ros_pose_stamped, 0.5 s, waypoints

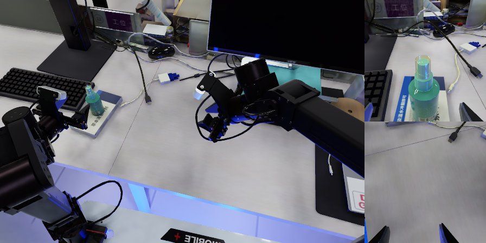R 290 24 203, 22 68 -70, 95 -30 1, 47. L 320 420 131, 97 -14 -20, -15 -99 0, 79. Camera -121 0 725, 59 12 -80, 20 -98 0
right_pose: {position: {x: 0.2900, y: 0.0239, z: 0.2027}, orientation: {x: -0.743, y: -0.547, z: -0.314, w: 0.226}}
right_gripper: {position: 0.0473}
left_pose: {position: {x: 0.3204, y: 0.4198, z: 0.1309}, orientation: {x: 0.773, y: -0.058, z: 0.630, w: 0.044}}
left_gripper: {position: 0.0793}

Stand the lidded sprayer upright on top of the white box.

right_pose: {position: {x: 0.2901, y: 0.0239, z: 0.2027}, orientation: {x: -0.743, y: -0.547, z: -0.314, w: 0.226}}
right_gripper: {position: 0.0474}
left_pose: {position: {x: 0.3139, y: 0.4183, z: 0.1293}, orientation: {x: 0.780, y: -0.057, z: 0.621, w: 0.053}}
left_gripper: {position: 0.0798}
